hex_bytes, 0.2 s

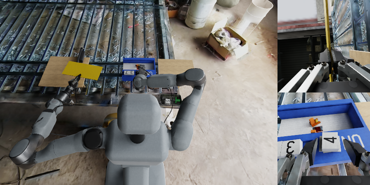R 56 1020 821, 10 64 76, 99 -1 -13, 54. L -428 955 720, 36 0 93, 0 100 0, 3. Camera 1206, 2 86 51, 100 -3 0

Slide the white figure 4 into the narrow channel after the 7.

7E67FD874800800800794800800800800800800FFF
